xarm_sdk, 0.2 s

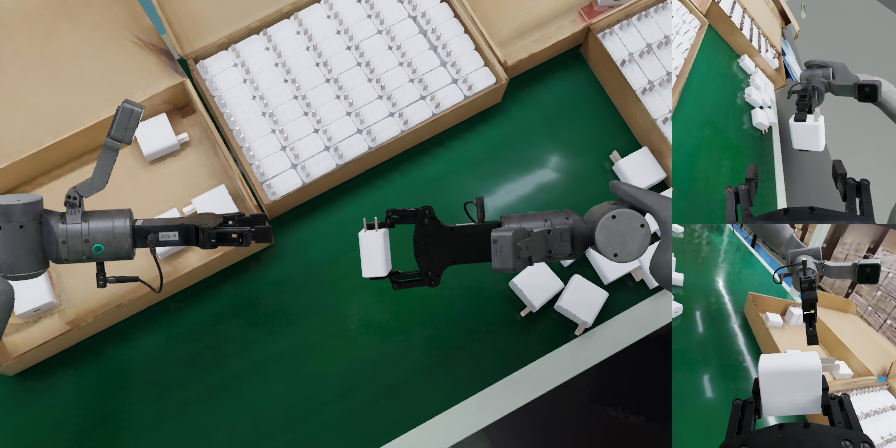R 366 -45 181, 10 99 -11, 92 -5 39, 49. L 410 91 196, -6 -99 -15, -49 -10 87, 70. Camera 124 46 1097, 29 -5 -96, -16 -99 0
right.set_servo_cartesian([366.0, -45.5, 180.8, 105.6, -65.8, 159.8])
right.set_gripper_position(587)
left.set_servo_cartesian([410.3, 91.3, 196.3, 99.5, -28.5, -8.2])
left.set_gripper_position(840)

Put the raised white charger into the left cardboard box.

right.set_servo_cartesian([379.0, -17.7, 190.5, 78.8, -67.5, 183.0])
right.set_gripper_position(57)
left.set_servo_cartesian([392.6, 60.3, 199.3, 88.2, -23.0, 0.3])
left.set_gripper_position(849)
